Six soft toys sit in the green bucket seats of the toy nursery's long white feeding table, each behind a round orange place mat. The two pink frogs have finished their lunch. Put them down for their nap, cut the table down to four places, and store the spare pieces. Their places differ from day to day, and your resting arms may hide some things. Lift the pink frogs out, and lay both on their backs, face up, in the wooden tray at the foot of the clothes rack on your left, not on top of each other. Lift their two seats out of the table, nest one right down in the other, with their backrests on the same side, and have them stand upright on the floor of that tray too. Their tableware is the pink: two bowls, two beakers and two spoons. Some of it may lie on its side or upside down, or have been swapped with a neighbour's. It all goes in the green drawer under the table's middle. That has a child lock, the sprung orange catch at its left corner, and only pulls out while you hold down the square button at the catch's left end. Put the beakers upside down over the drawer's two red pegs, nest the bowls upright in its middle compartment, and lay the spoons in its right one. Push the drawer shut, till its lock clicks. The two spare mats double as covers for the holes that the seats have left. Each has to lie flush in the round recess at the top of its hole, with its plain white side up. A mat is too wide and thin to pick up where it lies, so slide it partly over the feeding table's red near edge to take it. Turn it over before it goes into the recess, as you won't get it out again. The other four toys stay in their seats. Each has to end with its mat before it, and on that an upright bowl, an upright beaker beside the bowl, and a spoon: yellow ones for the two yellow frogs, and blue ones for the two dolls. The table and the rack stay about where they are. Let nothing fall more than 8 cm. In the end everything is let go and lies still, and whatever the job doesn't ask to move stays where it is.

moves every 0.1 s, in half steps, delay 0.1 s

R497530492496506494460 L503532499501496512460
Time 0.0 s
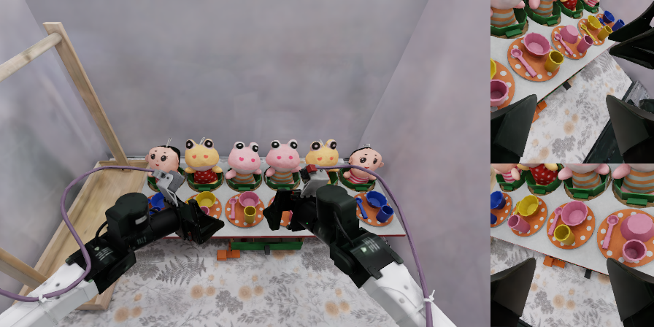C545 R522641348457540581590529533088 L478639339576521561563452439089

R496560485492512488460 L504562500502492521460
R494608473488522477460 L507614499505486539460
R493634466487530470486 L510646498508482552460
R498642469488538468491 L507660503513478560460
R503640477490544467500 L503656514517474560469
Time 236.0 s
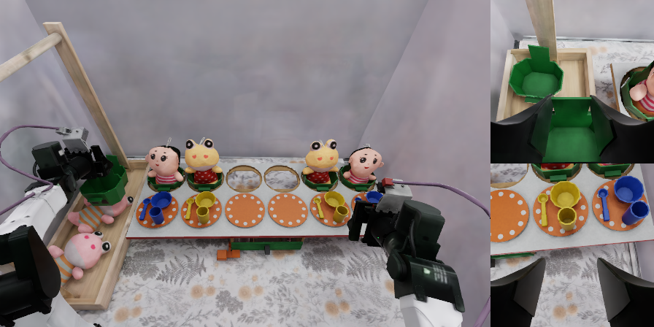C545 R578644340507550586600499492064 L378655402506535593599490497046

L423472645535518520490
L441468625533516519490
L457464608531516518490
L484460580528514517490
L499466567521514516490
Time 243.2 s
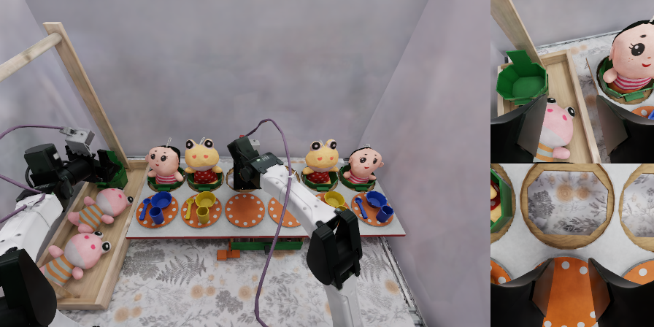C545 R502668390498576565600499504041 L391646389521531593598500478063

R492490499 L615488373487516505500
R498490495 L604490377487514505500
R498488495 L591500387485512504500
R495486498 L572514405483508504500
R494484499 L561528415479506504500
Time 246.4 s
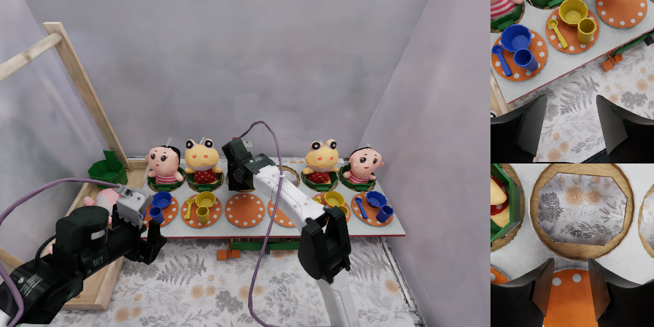C545 R497673392495577564600499510041 L443644330539551577590499456063

R491528496497492501500
R492520494497494501500
R494520493497494501500
R495520491496494500500
R495520491496494500500
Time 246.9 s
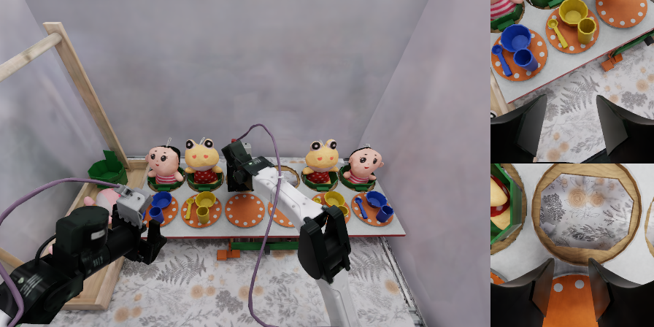C545 R496675393493576565599499511041 L443644330539551577590499456063

R497512492496494500500
R495506496
R498504495
R500504496
R502504495
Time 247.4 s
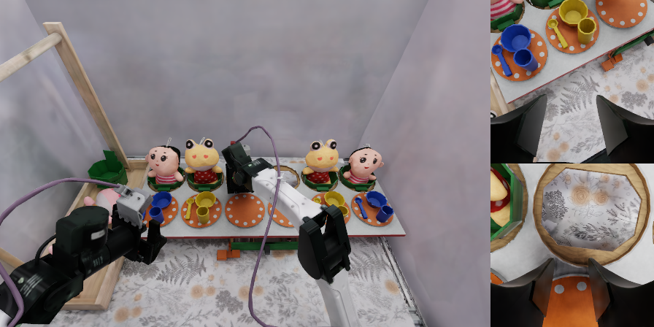C545 R495677393491577564599500514041 L443644330539551577590499456063

R502504495
R502504495
R504504495
R502504495
R502502495
R504504495
R505504489
R505504483
R507504475
R508504466
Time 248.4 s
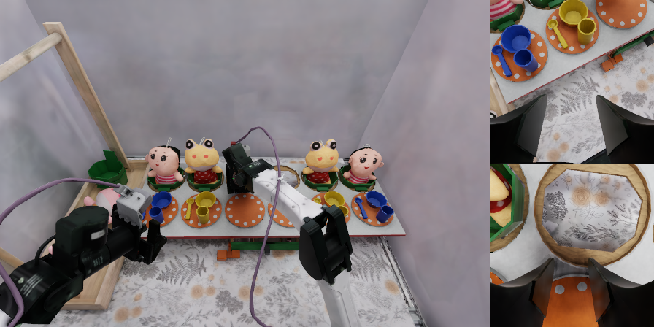C545 R495677393491576565599500514041 L443644330539551577590499456063

R509504456
R509504449495502496500
R509504440495502496500
R511504426492502494500
R511506424491502496500
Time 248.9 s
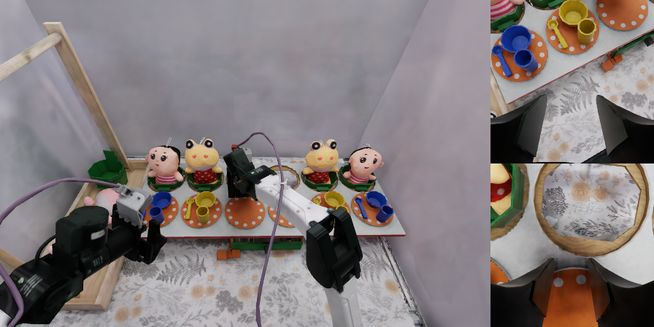C545 R496676388490574567599500515041 L443644330539550577590499456063

R512506433492504499500
R512508438492504499500
R511508439492504499500
R510510452492504499500
R508512466492504499500
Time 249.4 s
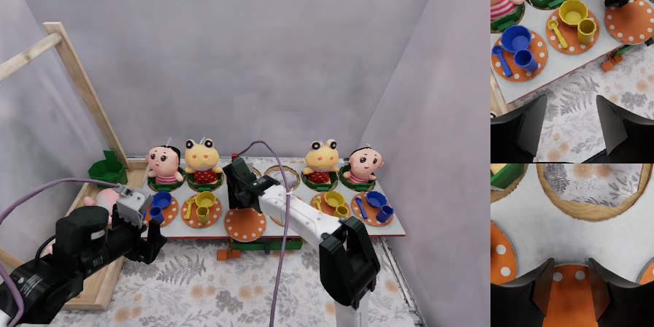C545 R497675377490574566599499516041 L443644330539550577590499456063

R507514479492506499500
R507514484492506499500
R507514484490506498500
R507514484491504496500
R507514484493504497500
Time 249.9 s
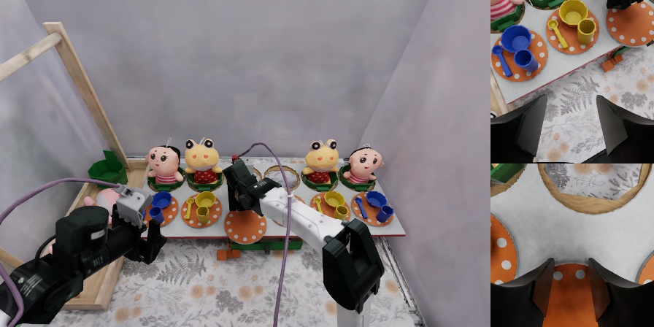C545 R497675376490574566599500515041 L443644330539550577590499456063

R505512485493502497500
R505512485493502497500
R506512487493500497500
R506512487493500497500
R505512489493498497500
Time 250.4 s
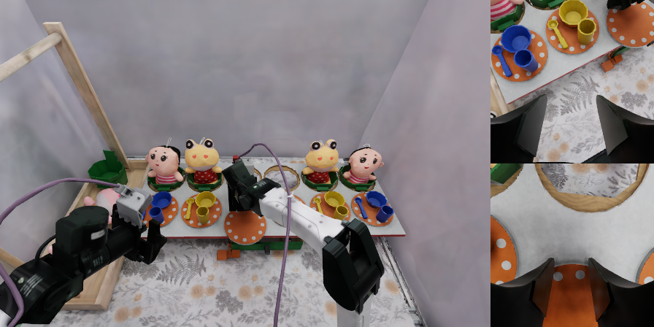C545 R498675375491574566599500513041 L443644330539550577590499456063

R504510491495498498500
R503510493495498498500
R500508496
R502508496
R502508496
R502508496
R502508496
R502508496
R500508496
R502508496
R502508496
R502508496
R500506504
R500504511
R498494514
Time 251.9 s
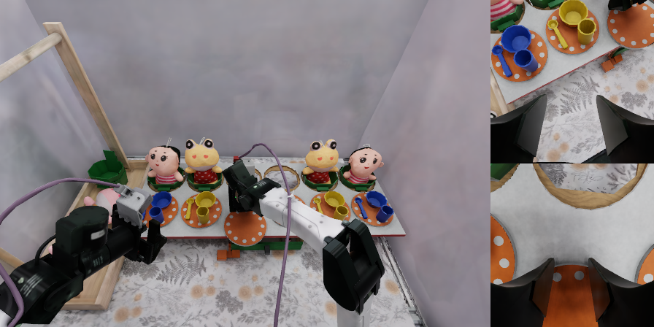C545 R498676374492576565599500512041 L443644330539550577590499456063

R497486523
R496458524503498497500
R498430523507498499500
R505420498517492490500
R507414479531488485500
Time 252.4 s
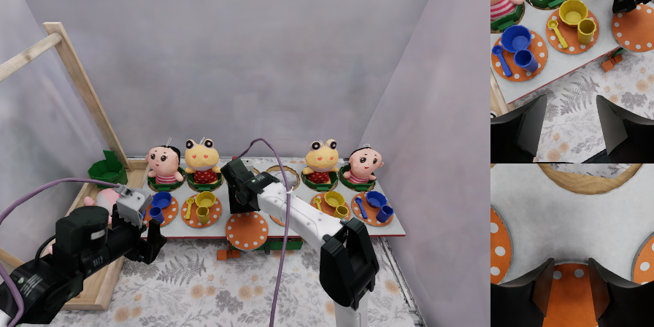C545 R500675370495582556599496514041 L443644330539550577590499456063

R514408443549476473500
R527398414561468461500
R530396421569466458500
R523396447574468460500
R514408484573476469500
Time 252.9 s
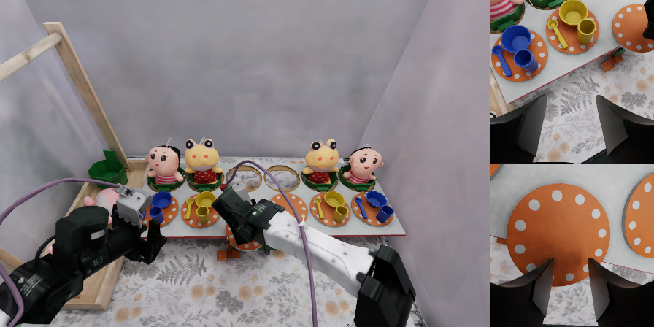C545 R505671345502578563589470534041 L443644330539550577590499456063

R508420501569480473500
R500426504568480475500
R498428499569478473500
R492432492572474470500
R489436491575472469500
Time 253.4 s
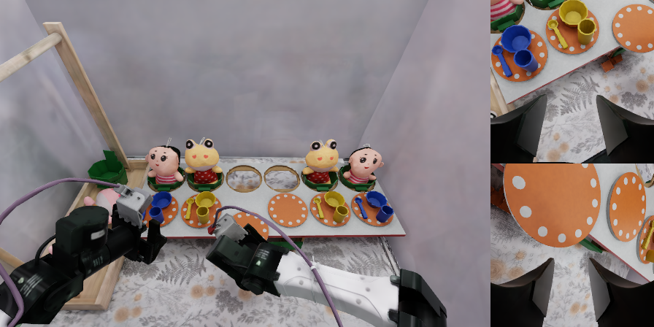C545 R511671333506561579564437544041 L443644330539550577590499456063

R485440500572474475500
R482442507568478480500
R475440517564484489500
R470442519559486495500
R467444520555488500500
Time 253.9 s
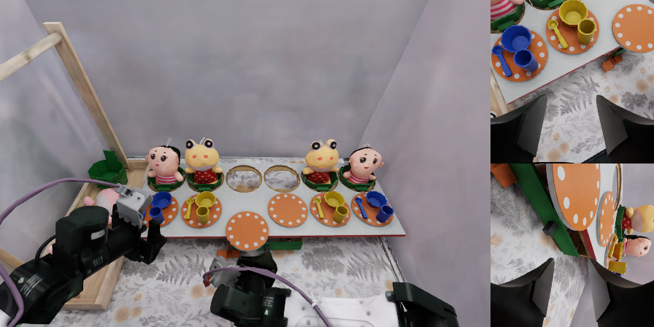C545 R513675327499539592527412538041 L443644330539550577590499456063

R465446520550490505500
R464448521545492507500
R464452521542494508500
R467454520540494509500
R469454521538496512500
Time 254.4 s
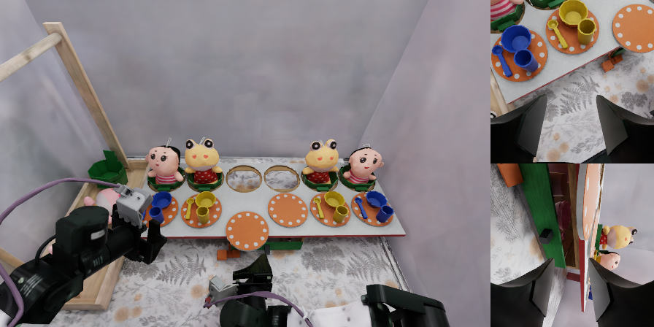C545 R511679328490525596504403526041 L443644330539550577590499456063

R471454520537496514500
R473454521535496515500
R476452520533496519500
R478450521530496522500
R478446521527498527500
